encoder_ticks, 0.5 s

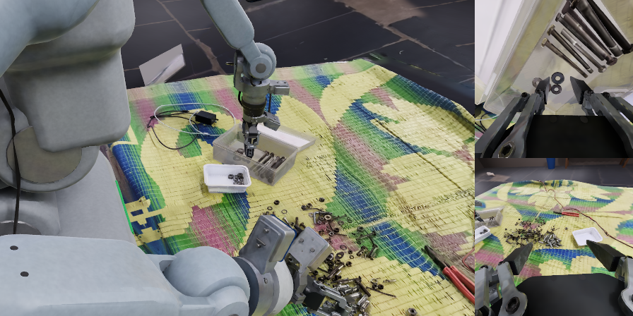R joints -121 49 42 115 33 -2 -7, 295 -318 234, 77 24 -59, 29 -96 -2, 101. L joints -8 -61 109 -58 -122 36 -6, 437 293 29, -8 2 -100, -30 -96 0, 40. Camera -22 -692 809, 32 74 -59, 92 -40 0
667,2603,2528,3357,2418,2021,1963,101,1956,1356,3289,1390,663,2456,1984,40

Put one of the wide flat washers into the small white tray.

667,2603,2528,3357,2418,2021,1963,101,1945,1329,3347,1408,628,2437,2007,41
